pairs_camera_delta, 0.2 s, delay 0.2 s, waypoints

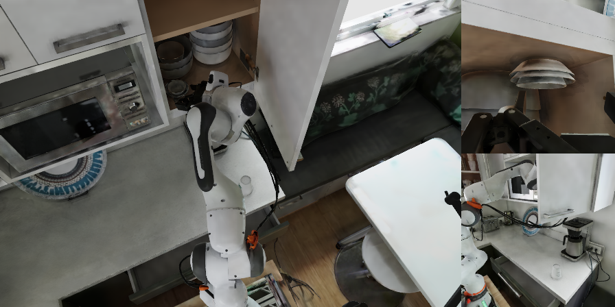R -174 -221 1227, -68 -25 69, -65 65 -40, 81. Camera 1529, 0 -53 -85

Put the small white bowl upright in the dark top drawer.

position x=+2 y=-36 z=+7 rotation rx=+2.0 ry=-3.4 rz=-1.6 grip=-1
